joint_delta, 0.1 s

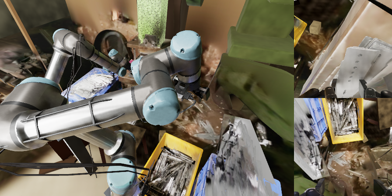R joints 44 -126 111 -95 -70 -42, 378 -371 413, 48 0 -88, 0 100 0, 88. L joints 89 -48 96 -171 -114 34, 762 308 41, 49 -42 -76, 67 74 2, 44. Camera -107 -520 831, 57 46 -68, 63 -78 0

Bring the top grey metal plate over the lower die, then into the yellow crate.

L500491503505500501501
